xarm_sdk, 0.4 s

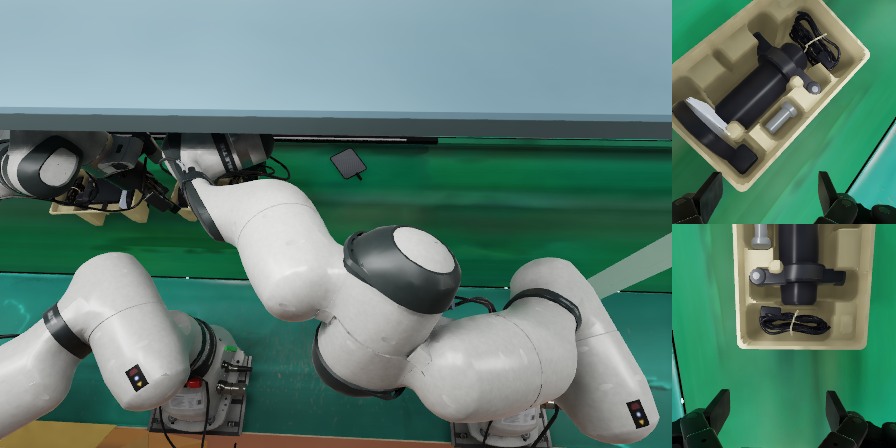R 384 229 161, 0 0 -100, 100 -8 0, 82. L 351 452 144, 2 -33 -94, -75 -63 21, 81. Camera -106 -1 931, 46 4 -89, 4 -100 -3
right.set_servo_cartesian([384.2, 228.7, 160.5, -179.9, 0.3, 85.2])
right.set_gripper_position(780)
left.set_servo_cartesian([351.0, 452.2, 143.9, 167.6, -15.0, -46.8])
left.set_gripper_position(772)

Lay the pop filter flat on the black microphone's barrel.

right.set_servo_cartesian([370.0, 194.0, 160.5, -179.5, 0.5, 84.6])
right.set_gripper_position(779)
left.set_servo_cartesian([379.4, 407.0, 139.6, 169.9, -15.8, -52.3])
left.set_gripper_position(847)
